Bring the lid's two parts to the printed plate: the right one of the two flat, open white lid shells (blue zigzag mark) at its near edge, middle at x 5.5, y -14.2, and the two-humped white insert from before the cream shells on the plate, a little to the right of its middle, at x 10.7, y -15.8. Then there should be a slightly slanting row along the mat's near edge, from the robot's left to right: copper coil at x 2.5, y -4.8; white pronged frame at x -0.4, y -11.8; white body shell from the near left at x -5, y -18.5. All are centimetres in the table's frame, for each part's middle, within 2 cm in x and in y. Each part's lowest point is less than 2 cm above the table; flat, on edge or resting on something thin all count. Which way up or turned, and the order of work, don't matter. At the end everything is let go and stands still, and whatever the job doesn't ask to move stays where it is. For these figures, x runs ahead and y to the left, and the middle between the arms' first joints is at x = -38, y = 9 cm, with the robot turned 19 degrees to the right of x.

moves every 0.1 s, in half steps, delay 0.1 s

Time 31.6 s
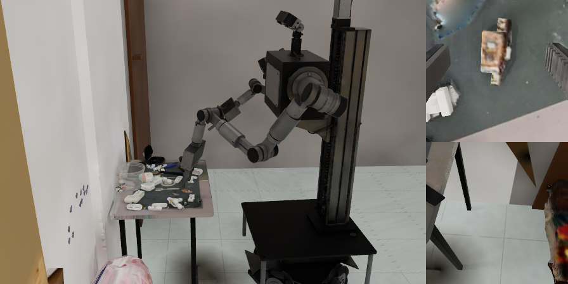C519 R490670802421562493489496599092e613649829 L471696687477597507528500596054e541645643

hold
hold
L498512500500506500483
L494524501500510500483
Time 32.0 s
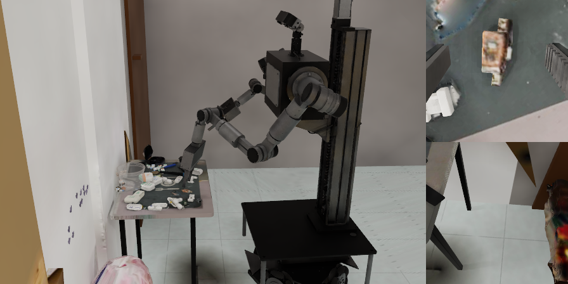C519 R490670802421562493489496599092e613649829 L470697687477597507529500596050e540645642

L496528499500504500492
L500528500
L502524500
L500520500
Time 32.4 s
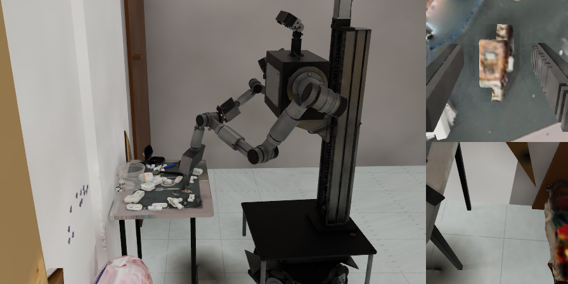C519 R490670802421562493489496599092e613649829 L469702687477597508532499595039e541646641

L500514500
L500508500
L500504500
hold
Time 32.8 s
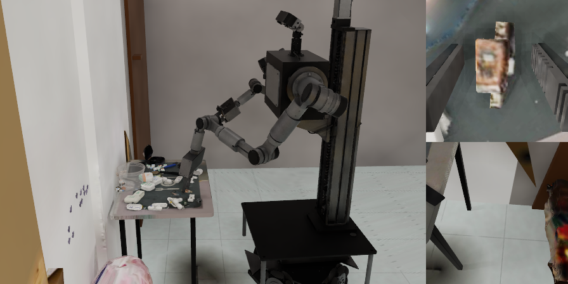C519 R490670802421562493489496599092e613649829 L469704688477597509532499595039e541646641

hold
hold
L500500500500500498474
L500500500500500500474
L502500498500500500484
